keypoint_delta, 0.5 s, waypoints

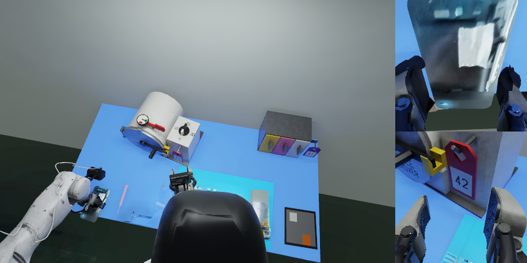R -60 1038 396, -21 13 97, 98 2 21, 58. L -425 1154 288, 0 100 0, 95 0 -31, 68. Camera 1167, 1 87 48, 100 -1 0

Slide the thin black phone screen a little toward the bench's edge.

R500500500496500499505500501 L499502488493501502506501498
